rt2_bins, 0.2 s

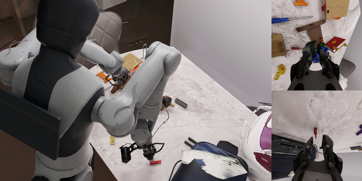R 174 -296 52, 16 -18 -97, 78 62 1, 31. L 486 48 131, 50 10 -86, 83 -36 44, 0. Camera -613 -669 1398, 60 35 -72, 50 -87 0

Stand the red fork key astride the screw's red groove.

0 125 127 125 126 128 130 186 128 128 128 128 128 128 255
